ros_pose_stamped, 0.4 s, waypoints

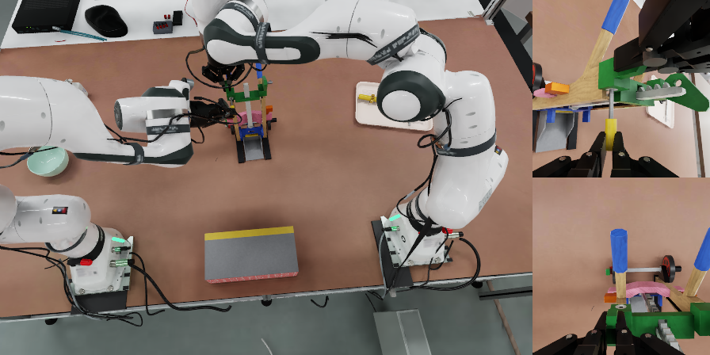R 420 62 287, 1 -1 -100, 5 -100 1, 11. L 336 54 257, 40 -70 -59, 3 -63 77, 11. Camera -264 -18 1050, 42 -2 -91, -8 -100 -1
right_pose: {position: {x: 0.4195, y: 0.0620, z: 0.2871}, orientation: {x: 1.000, y: 0.027, z: 0.004, w: 0.005}}
right_gripper: {position: 0.0109}
left_pose: {position: {x: 0.3361, y: 0.0540, z: 0.2572}, orientation: {x: 0.885, y: 0.103, z: 0.180, w: 0.416}}
left_gripper: {position: 0.0114}

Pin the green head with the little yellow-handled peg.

right_pose: {position: {x: 0.4193, y: 0.0599, z: 0.2871}, orientation: {x: 1.000, y: 0.024, z: 0.006, w: 0.003}}
right_gripper: {position: 0.0003}
left_pose: {position: {x: 0.3402, y: 0.0557, z: 0.2572}, orientation: {x: 0.884, y: 0.100, z: 0.179, w: 0.420}}
left_gripper: {position: 0.0000}
